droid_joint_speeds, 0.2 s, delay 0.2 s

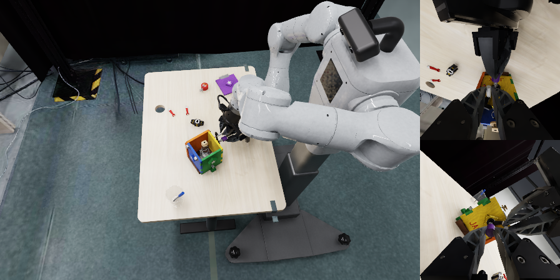R joints -75 -42 -6 -87 -14 2 -69, 308 -110 86, 88 47 0, 24 -44 87, 18. L joints -8 -105 40 -92 -19 41 -45, 332 -112 126, 34 5 -94, -43 89 -11, 9. Camera 428 470 1071, -4 -50 -86, -100 9 0

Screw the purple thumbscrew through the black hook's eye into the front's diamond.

[0.00, 0.02, 0.01, -0.04, 0.10, -0.25, 0.01, 1.00, 0.00, 0.00, 0.00, 0.00, 0.00, 0.00, 0.00, 1.00]
